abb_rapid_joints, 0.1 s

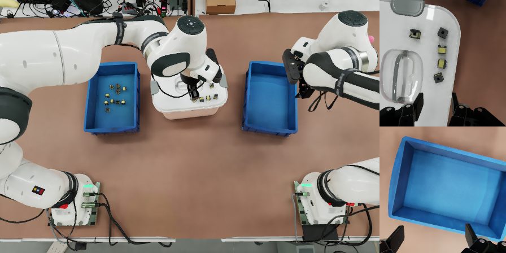R joints 12 -25 7 -150 4 126 -79, 373 -393 240, 1 0 -100, 99 11 1, 90. L joints -22 17 -37 -106 13 119 12, 352 20 242, 0 0 -100, -97 -24 0, 47. Camera -87 23 1040, 35 0 -94, 0 -100 -1
T_ROB_R: MoveAbsJ [12.2,-25.0,6.9,-149.6,4.2,125.7,-79.2], vmax, fine, tool0;
T_ROB_R: g_MoveTo 89.6;
T_ROB_L: MoveAbsJ [-22.2,17.2,-37.5,-106.0,13.0,119.0,12.2], vmax, fine, tool0;
T_ROB_L: g_MoveTo 46.6;

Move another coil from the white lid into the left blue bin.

T_ROB_L: MoveAbsJ [-23.0,19.2,-36.8,-104.3,13.9,118.7,11.2], vmax, fine, tool0;
